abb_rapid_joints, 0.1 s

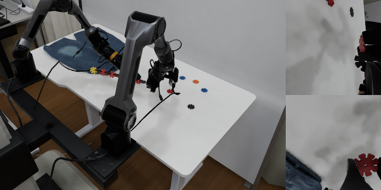R joints 9 115 -54 63 32 9, 343 -137 87, 15 50 -85, -76 -49 -42, 31. L joints -34 129 -60 58 -44 -97, 320 -78 104, 17 -86 -47, -16 -50 85, 2. Camera -344 -717 794, 56 51 -66, 67 -74 0
T_ROB_R: MoveAbsJ [9.2,115.0,-54.5,62.7,31.7,8.8], vmax, fine, tool0;
T_ROB_R: g_MoveTo 30.6;
T_ROB_L: MoveAbsJ [-34.3,128.7,-60.3,58.1,-43.9,-96.7], vmax, fine, tool0;
T_ROB_L: g_MoveTo 1.6;

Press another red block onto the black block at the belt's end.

T_ROB_R: MoveAbsJ [9.9,114.7,-54.1,63.1,31.0,9.4], vmax, fine, tool0;
T_ROB_R: g_MoveTo 0.0;
T_ROB_L: g_MoveTo 0.0;
